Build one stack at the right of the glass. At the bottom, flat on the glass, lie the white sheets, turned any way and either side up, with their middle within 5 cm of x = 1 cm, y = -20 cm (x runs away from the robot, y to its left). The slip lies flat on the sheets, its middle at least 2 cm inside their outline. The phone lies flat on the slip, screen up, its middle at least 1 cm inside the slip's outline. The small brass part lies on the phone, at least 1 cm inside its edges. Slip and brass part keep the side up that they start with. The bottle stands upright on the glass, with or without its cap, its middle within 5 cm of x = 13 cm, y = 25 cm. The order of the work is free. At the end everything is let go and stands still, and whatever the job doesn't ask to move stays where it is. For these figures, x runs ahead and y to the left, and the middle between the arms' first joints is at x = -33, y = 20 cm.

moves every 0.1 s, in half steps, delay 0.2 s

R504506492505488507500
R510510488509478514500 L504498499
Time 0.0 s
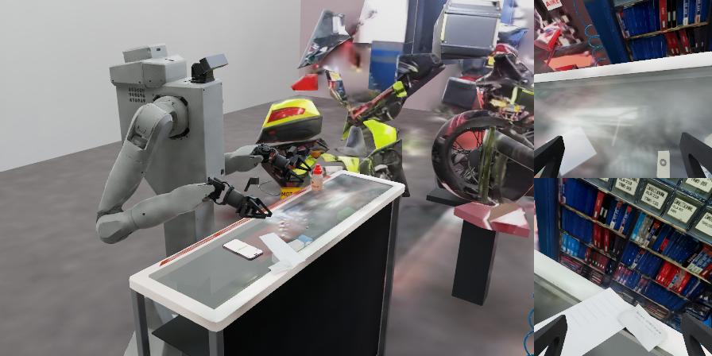C520 R500668620588534466476469408089e355694652 L543672735588536468457529415089e408695802

R511512477509472518488 L504496499
R515510477509470518488
R514512476509470518494
R514512476509472518500
R513512476509472518500
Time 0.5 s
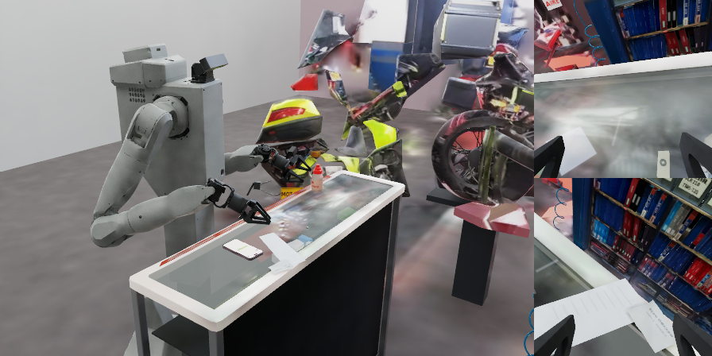C520 R502673617587549493504478403077e356689634 L543672735588536468457529415089e408695802

R513510478509472518500e518450387
R514512476505474519500e520442386
R514516474506474521500e524436387
R516520468504476522500e530430391
R516524468502476523500e533426394
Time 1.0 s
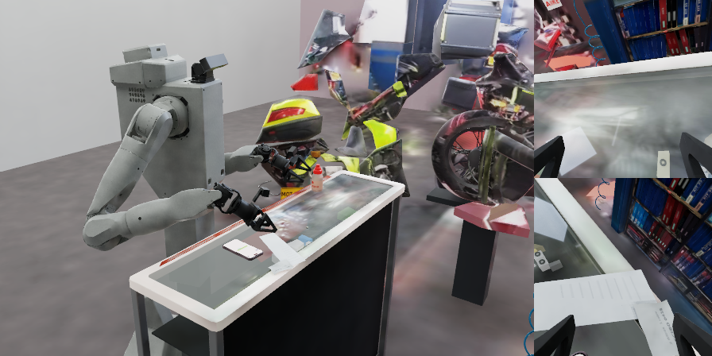C520 R504677612576563516529488405077e360678609 L543672735588536468457529415089e408695802

R517526464498478524500e541422397
R518526461497478527500e548420404
R520524461494482525500e551424417
R521518458493488522500e551432430
R520514463492492518500
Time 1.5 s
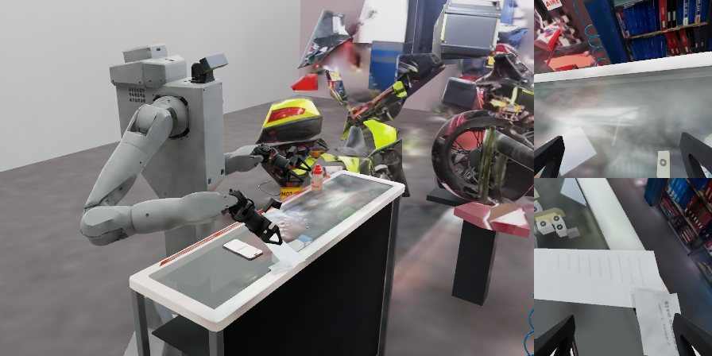C520 R507687605554579529549499413077e370662587 L543672735588536468457529415089e408695802

R518514468491492516500
R519514472490494514500
R519514476492496514500
R517512477492498512500e540470475
R518512479492496512500e540470477
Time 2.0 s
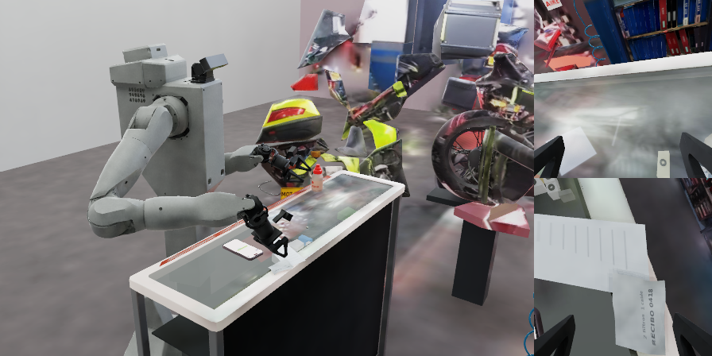C520 R509694599540588527554501416077e378652577 L543672735588536468457529415089e408695802

R513498483494498507500
R516484486
R510490498
R503500508
R501502508
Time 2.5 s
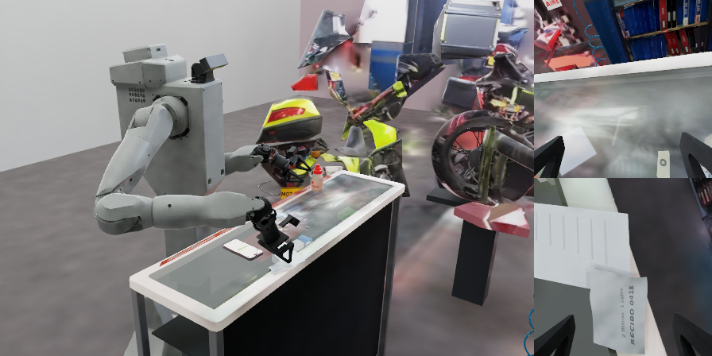C520 R511695595535590524555500416077e384648574 L543672735588536468457529415089e408695802

R501500508
R502500506
hold
hold
hold
hold
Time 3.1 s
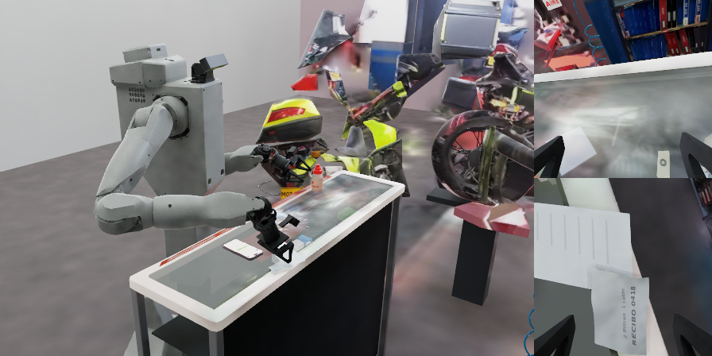C520 R511695595535591524555501417077e384649574 L543672735588536468457529415089e408695802

R495522504498500501500
R493542509496498501500
R493544511
R495536510
R501522502
R502518495e499494496
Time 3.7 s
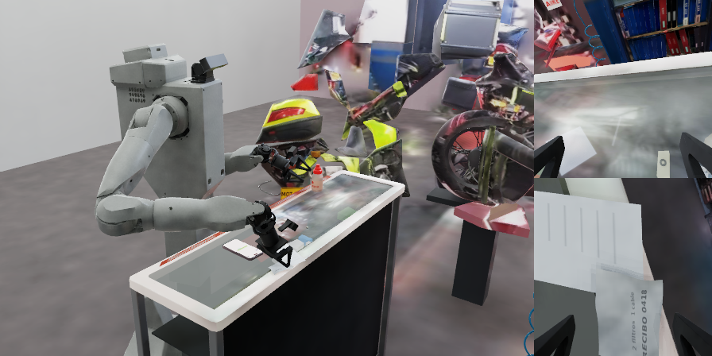C520 R510702598533591524556501417077e384650575 L543672735588536468457529415089e408695802

R501518497e500490494
R498518501
R500510496
R500506496
R502504495
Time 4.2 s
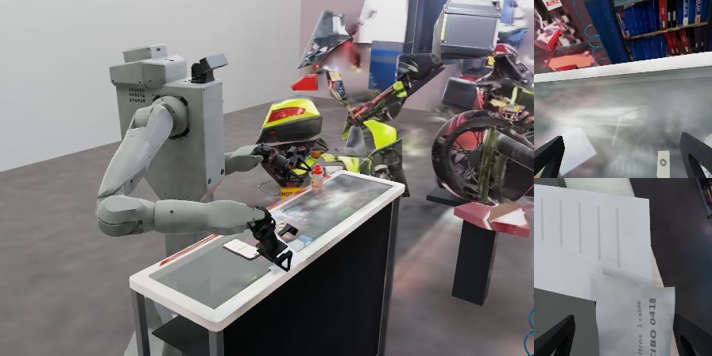C520 R510705598534591524556501417077e384650575 L543672735588536468457529415089e408695802

R500506496
R500506496
R500506496
R502504495
R502504495
R500502496
R500502496
R500502496
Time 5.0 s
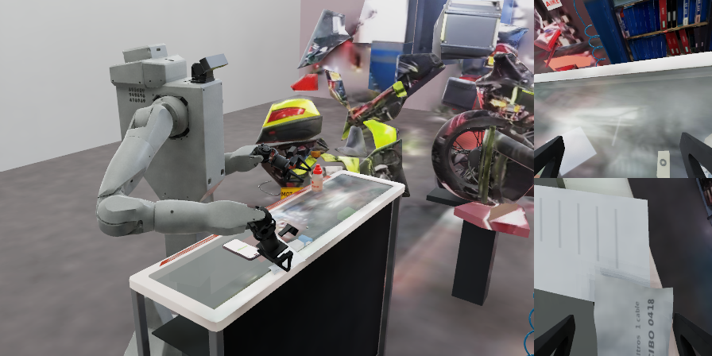C520 R510705598534591524557501418077e384650575 L543672735588536468457529415089e408695802

R500502496499500498475
R500502496497500499475
R497502497498502501487
hold
R497502499
R498502501
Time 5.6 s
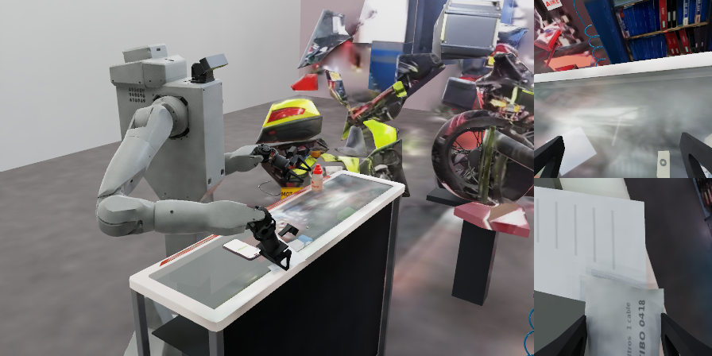C520 R511705597535591523556499417056e384650575 L543672735588536468457529415089e408695802

R498488501501500502507
R497470499
R500460504
R502454506
R506464511503496497500
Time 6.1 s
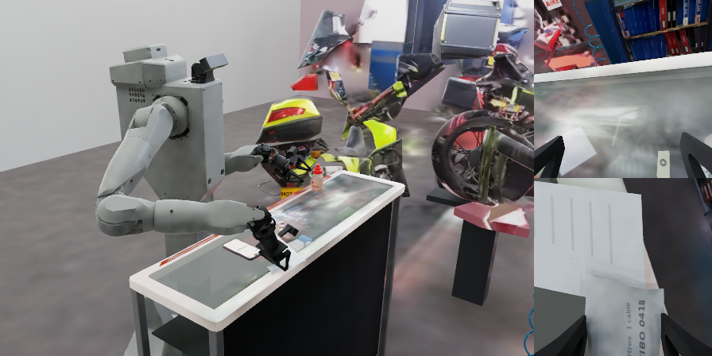C520 R509704596533592521555500416056e384649575 L543672735588536468457529415089e408695802

R508476510503498497500e503484490
R506484511e502488493
R505484509
R505484509
R505484509
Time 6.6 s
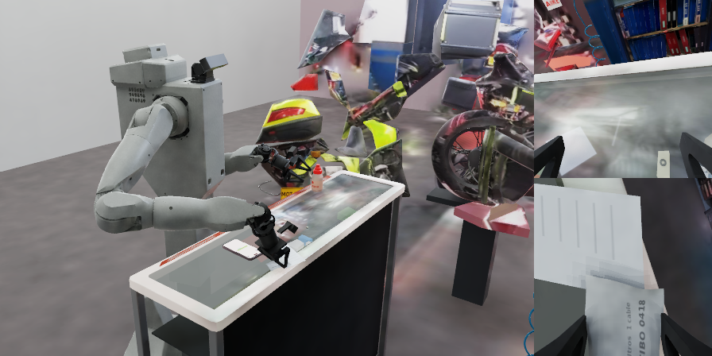C520 R509702596533592521555500416056e384647573 L543672735588536468457529415089e408695802

R505488509
R502494506
R501496504
hold
hold
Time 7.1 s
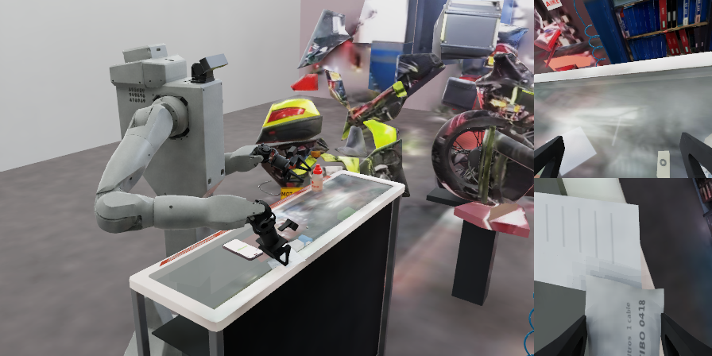C520 R510700597534591522555500417056e384646573 L543672735588536468457529415089e408695802

hold
R500498513500486500500
R498496524500472500500
R501488527499458498500
R507482530499452496500
R510478533497444497500
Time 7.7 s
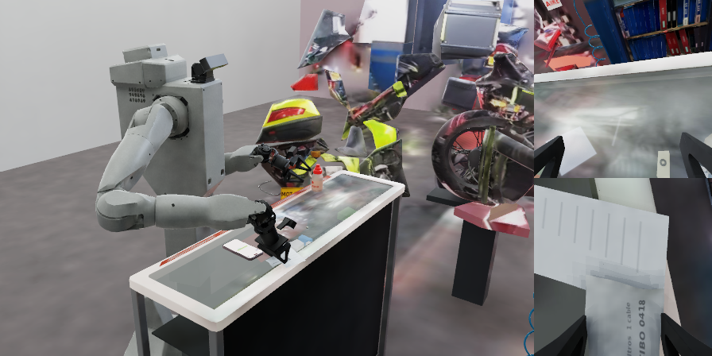C520 R508700604528591531571502430056e387645572 L543672735588536468457529415089e408695802

R509482541497438499500
R510486552499430498500
R514488561500426496500
R513490564500424496500
R511492564501424497500
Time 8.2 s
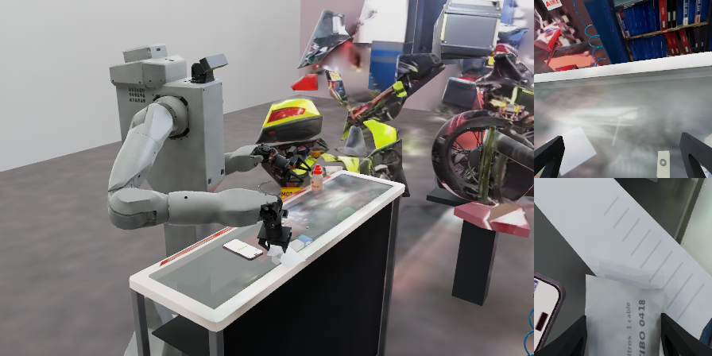C520 R507698615506591540598502482056e398644572 L543672735588536468457529415089e408695802

R511492560501430497500
R513492557501434497500
R510502539501456497500e553492506
R511512524501476497500e535482498
R508504504499492498500
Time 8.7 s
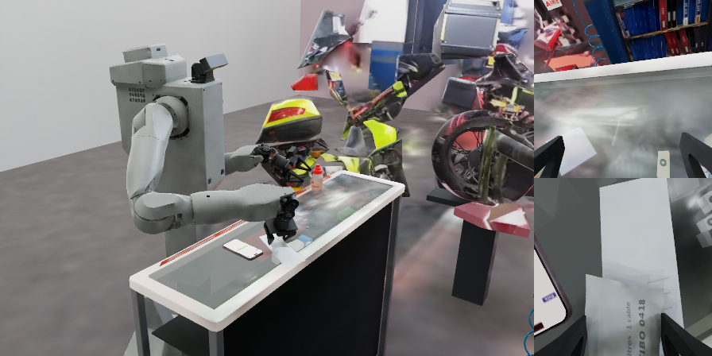C520 R507698630482591538591501541056e412648575 L543672735588536468457529415089e408695802

R512492487
R506496493
hold
hold
hold
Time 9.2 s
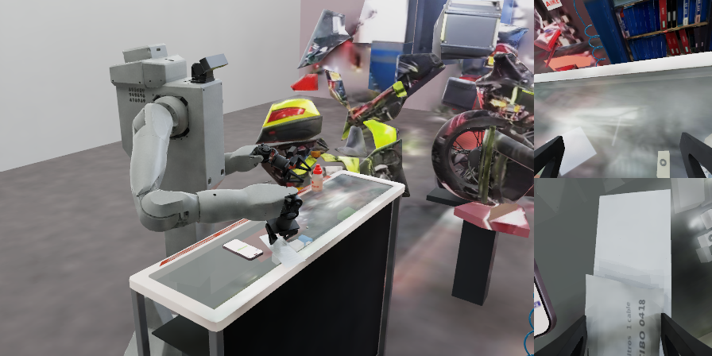C520 R508699630481591537590501544056e416647575 L543672735588536468457529415089e408695802

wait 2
R510512503
R518524508
R512524504
R504520511e513486495
R498512507501498502514e507480491
R502496499500498500514
R503494497501500497509
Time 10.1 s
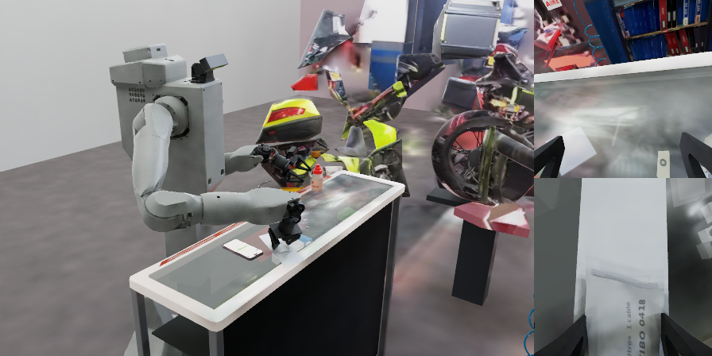C520 R510704631481591536590501544060e418647576 L543672735588536468457529415089e408695802

hold
R496502501
R497502503
R497502503
R497502503
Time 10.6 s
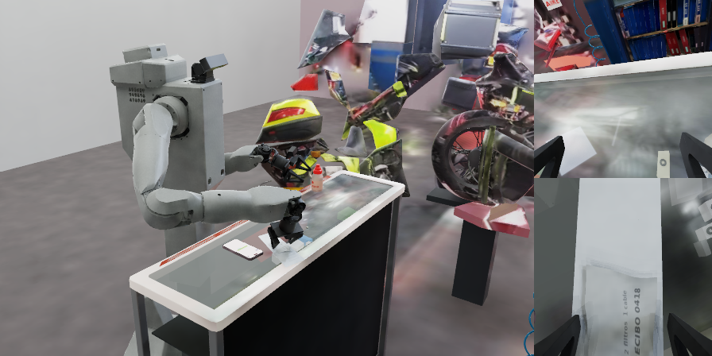C520 R511702630482591537590500543069e419645575 L543672735588536468457529415089e408695802

hold
hold
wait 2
R500476500
R499454498
R482450498494494496500
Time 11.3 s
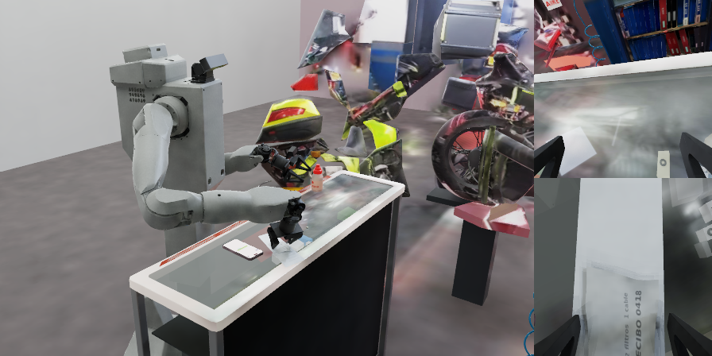C520 R510702631482591537590500544069e418644574 L543672735588536468457529415089e408695802

R472450493488490492500e481450471
R455470493484486491522e467448469
R450482486483486487522
R449488489484486487512
R442496492485486488500
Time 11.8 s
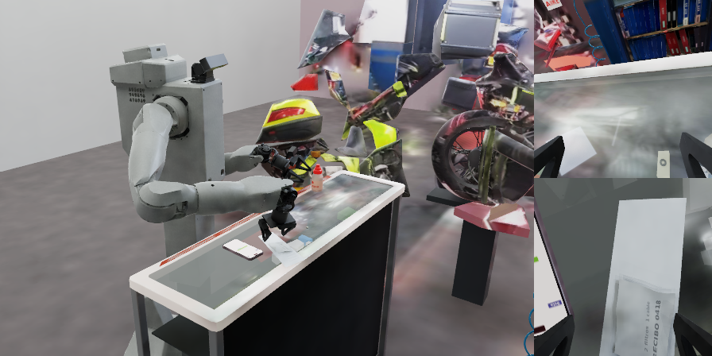C520 R501693630485595526585499553089e411636569 L543672735588536468457529415089e408695802

R438502495483484489500
R435502496484482491500
R437500496483484489500e450466484
R438498493483484489500e448464485
R435496492483484489500
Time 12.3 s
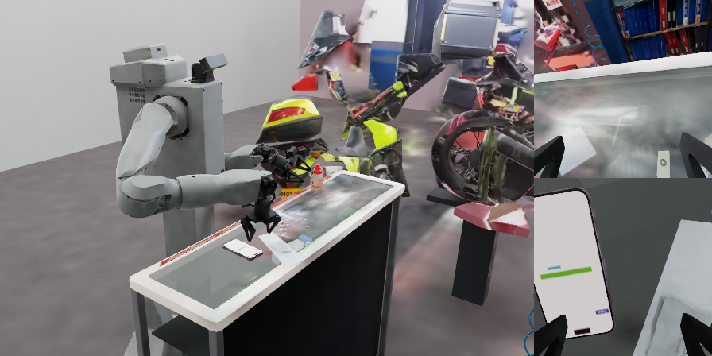C520 R487694630491599512577499564089e401631566 L543672735588536468457529415089e408695802

R445490490484484485500
R453506494488486490500
R461522497492492496500
R482516498
R496504501
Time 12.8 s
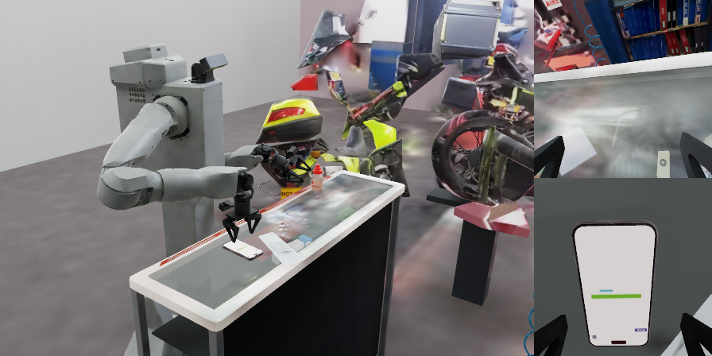C520 R474695628499600499569501573089e390625564 L543672735588536468457529415089e408695802

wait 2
R502498499
R511512496499498498500
R523526492
R519536493
R509542497
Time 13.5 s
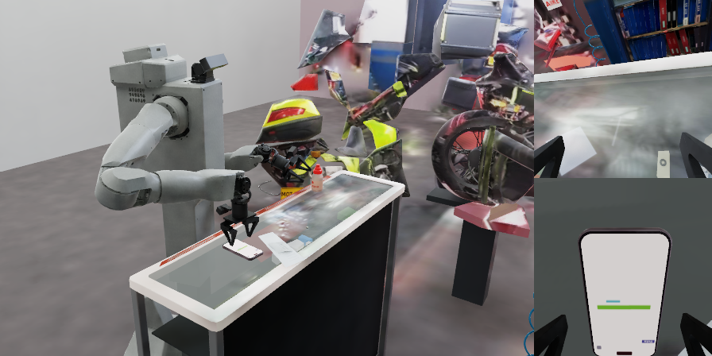C520 R477699627501600499568500573089e389626564 L543672735588536468457529415089e408695802

R498534501
R496522501
R498516501
R500516500
R498514501
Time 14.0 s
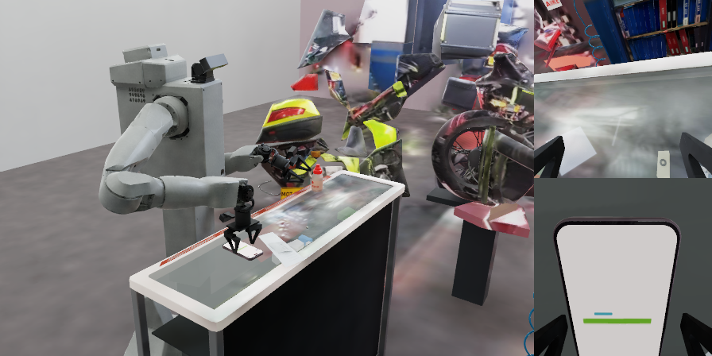C520 R477704626500600499568501573089e391628565 L543672735588536468457529415089e408695802

R498508501
R500504500498498501480
R500502500498498501480
R500502500500498500490
R500502500500500500494
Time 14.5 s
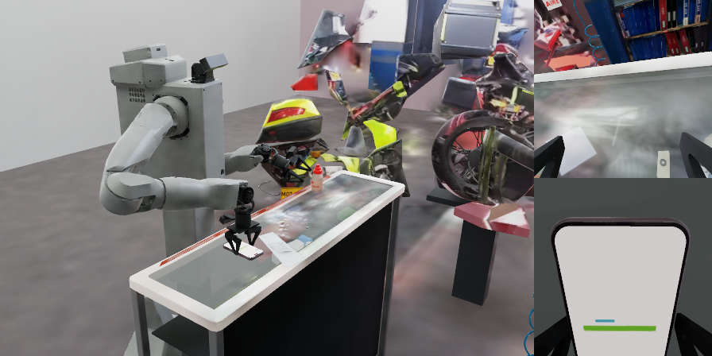C520 R477706627500600498568501574076e391629565 L543672735588536468457529415089e408695802

R500502500500500500494
R500502500500500500494
R500484500500500500504
R500464500
R500454500
R504448499
R506464493
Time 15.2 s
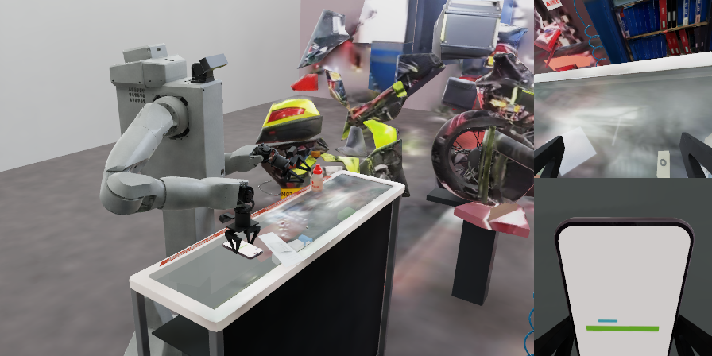C520 R476703628498600500567501574076e391628565 L543672735588536468457529415089e408695802

R502484495
R499494498
R499494498
R500494500
R500494500
R502494499
R501496497
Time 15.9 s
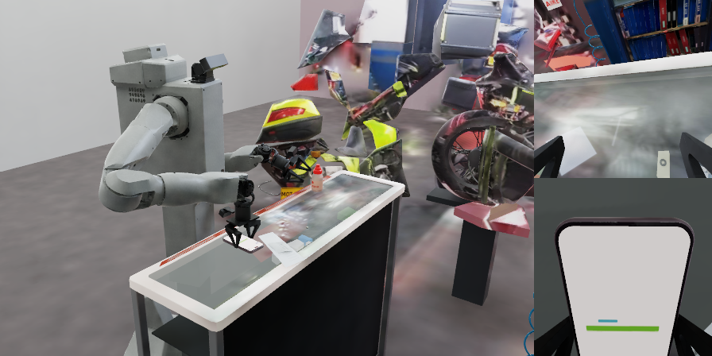C520 R477699627499600499567501574076e391627565 L543672735588536468457529415089e408695802

R501496497
hold
hold
hold
hold
hold
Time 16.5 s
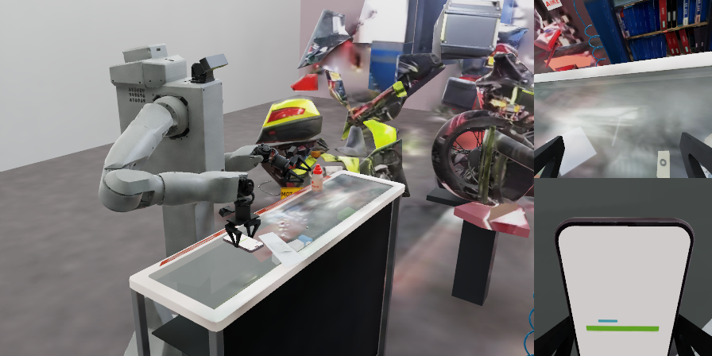C520 R477698627500600499567501574076e393627565 L543672735588536468457529415089e408695802

R522490501500508500500
R545482500500516500500
R582478502501526497500
R604482504501532497500
R605490506500534500500
R602496509501532497500
R593504509502528499500
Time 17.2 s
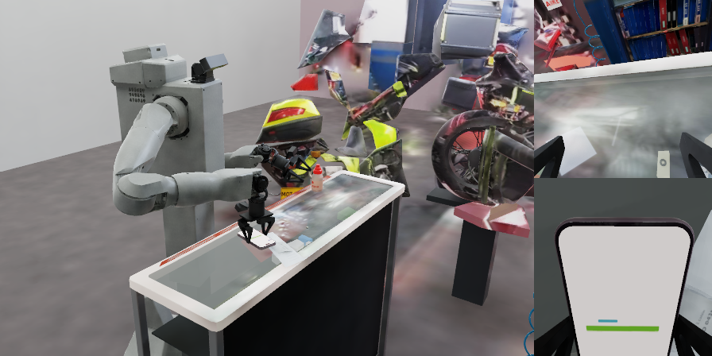C520 R494694626499600498582502557076e404631567 L543672735588536468457529415089e408695802

R585510505500526500500
R555532505500518500500
R530550506500508500500e527508509
R507548506e511500502
R497534499
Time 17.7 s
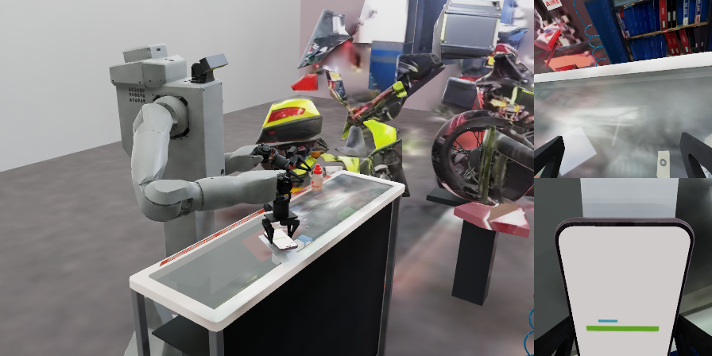C520 R512699628501600500591500541076e419637571 L543672735588536468457529415089e408695802

R509514495
R508514497
R499514498500502500515
R498510501500500500515
R500508500500500500511
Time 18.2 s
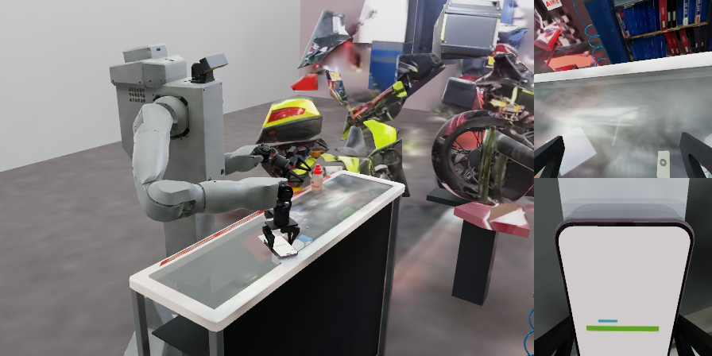C520 R511704627498600499591502541079e420638572 L543672735588536468457529415089e408695802

R499506498
R499506498
R498506501
R498504501
R498504501
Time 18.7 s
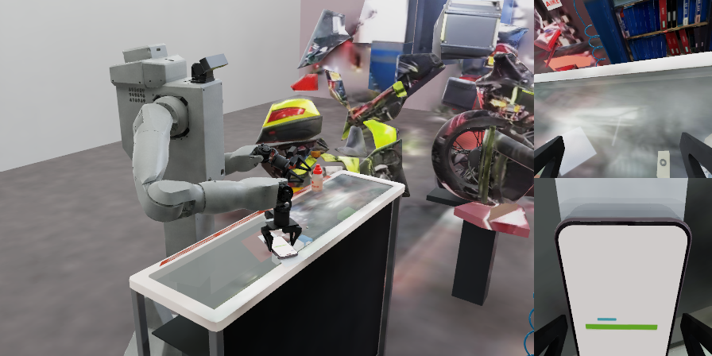C520 R511704627499600499591501541089e420638572 L543672735588536468457529415089e408695802

R498504501
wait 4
R500504500
R501508502
R501510504
R500510504500498500500
R500506504
hold
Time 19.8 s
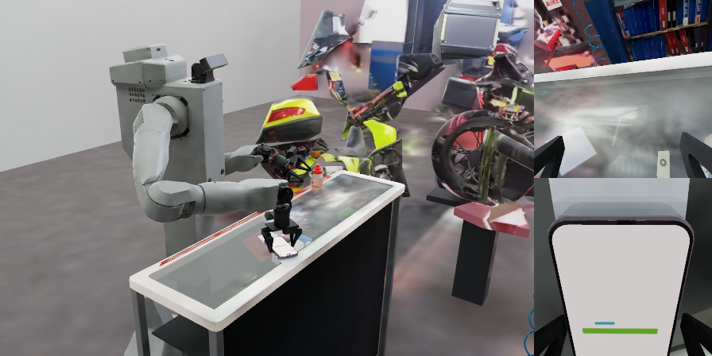C520 R511706627499600499591501541089e420638572 L543672735588536468457529415089e408695802

R499502503500498500483
R499502503500498500483
R501500502500500500491
hold
hold
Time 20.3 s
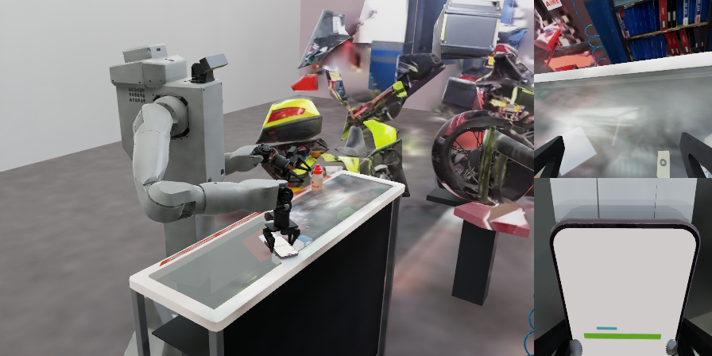C520 R511706627499600499591501541076e419638572 L543672735588536468457529415089e408695802

hold
R501502502502500499507
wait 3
R494496496498500505500
R488492492495500510500
R476494481496498508500
R462496473498498505500
R449496461499496503500e455468476
R439496450e441462473
R430498443496498508500
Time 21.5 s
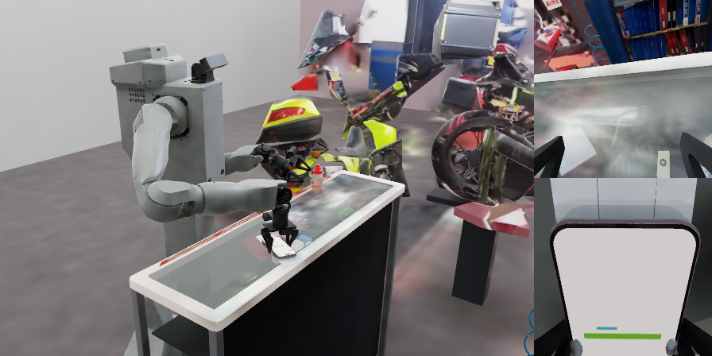C520 R507706626499600499590502544076e416636570 L543672735588536468457529415089e408695802

R432496442498498505500
R434496448499496503500
R431496446497496503500
R431498446497496503500
R431496446
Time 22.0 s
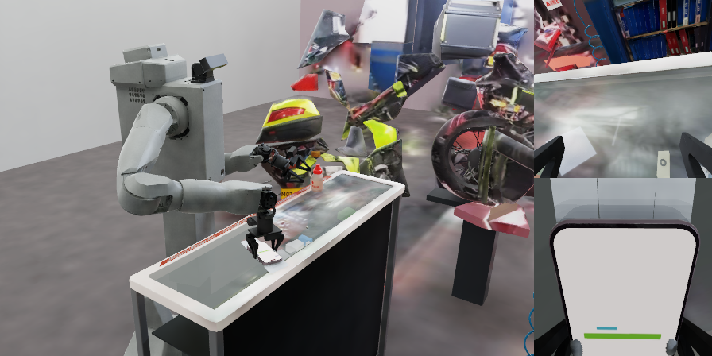C520 R493705614497600499588503547076e401628565 L543672735588536468457529415089e408695802

R431496445498498505500
R431496445497496503500
R433496446
R431496446497496503500
R434496448497496503500
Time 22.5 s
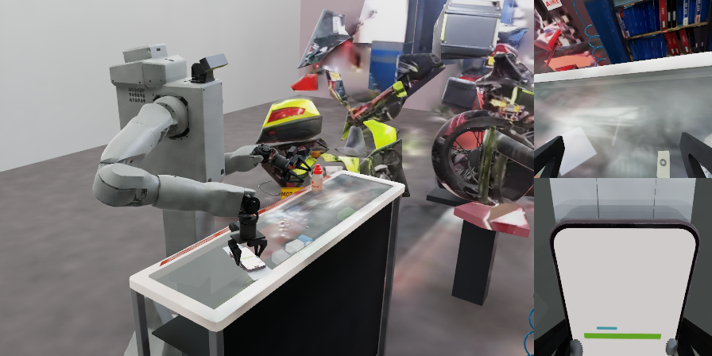C520 R478706604498600498586503550076e385620563 L543672735588536468457529415089e408695802

R434496448497496503500
R440496454497498503500
R447496460
R461496470499500498500
R470496477502498495500
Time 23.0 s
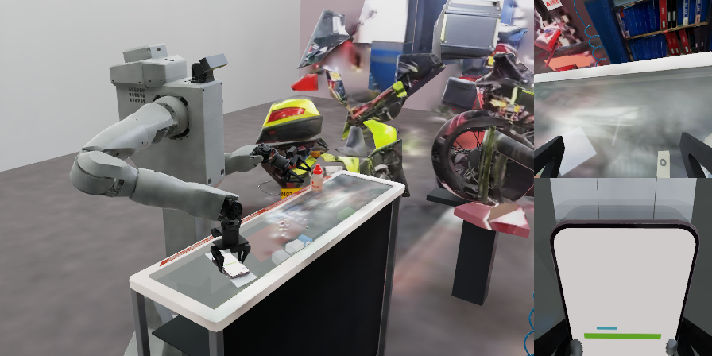C520 R465706594498600498585503553076e371612564 L543672735588536468457529415089e408695802

R479494482
R484496487
R493496492499500503515
R496496495498500501515
R496496495498500501510
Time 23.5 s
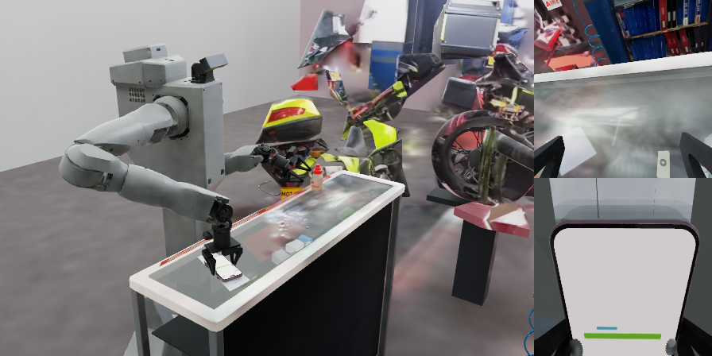C520 R461706591500600500584500554080e365607565 L543672735588536468457529415089e408695802

R497498497
hold
hold
hold
hold
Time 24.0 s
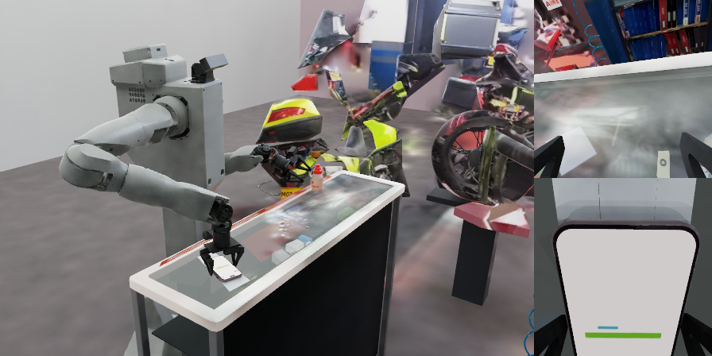C520 R461705591500600499584500554089e365607565 L543672735588536468457529415089e408695802

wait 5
R500474500
R500448500
R520438518
R541438532
R561466556
R573490577
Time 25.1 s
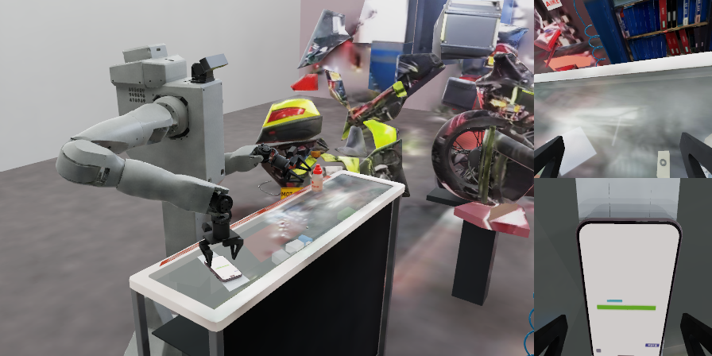C520 R462695592498600498585503553089e367607565 L543672735588536468457529415089e408695802

R577502581502498499460
R574502579502498499460
R574500575501498497460
R576498572501498497474
R573498571502498499490e591562511
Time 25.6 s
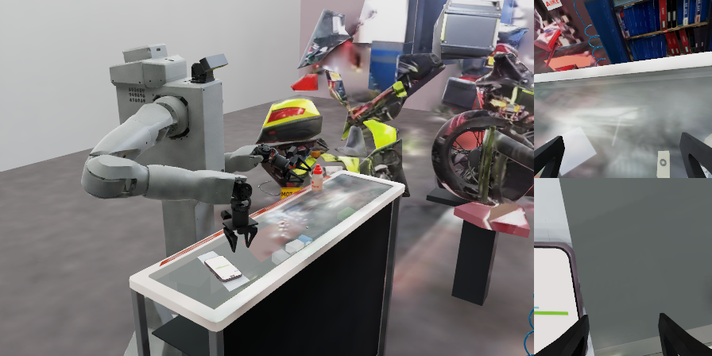C520 R479694611499600498584502553039e385618563 L543672735588536468457529415089e408695802

R574498573e592560517
R568506575
R558512577
R568502575
R574498573
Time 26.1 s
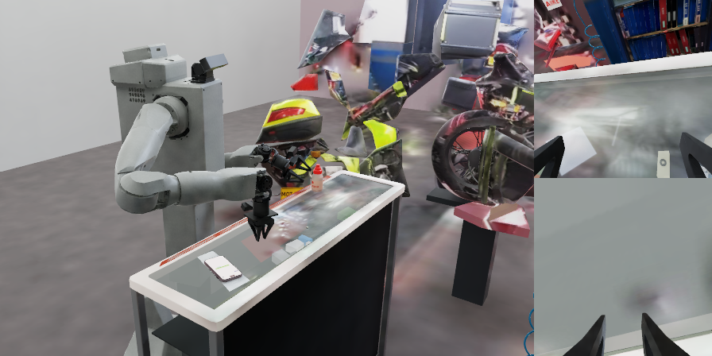C520 R496694629498600499584502554028e409631568 L543672735588536468457529415089e408695802

R576496572
R574498573e600512534
R573498576e600504535
R576492574
R581488575
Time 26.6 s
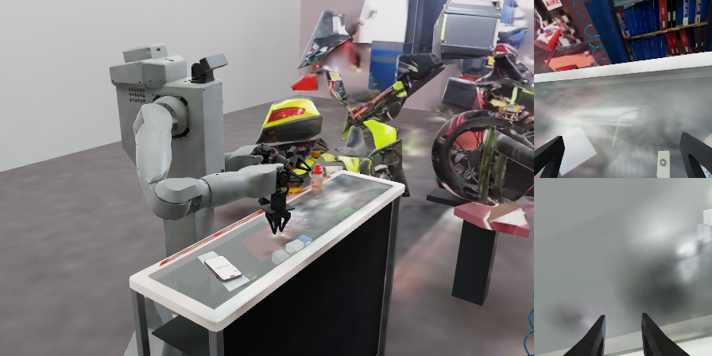C520 R510696644497600499584503554028e429637575 L543672735588536468457529415089e408695802

R575494577
R573498577e596490552
R574498579e594480553
R574498573
R574502569
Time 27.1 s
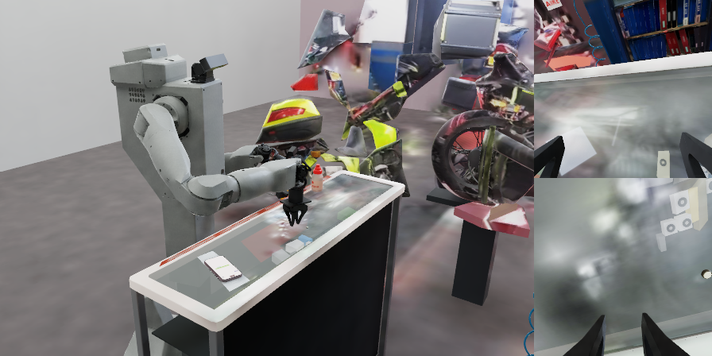C520 R527696661497600499584503554028e450639586 L543672735588536468457529415089e408695802

R544524545
R522538524e527494520
R501532508e510488505
R500510496
R512490498
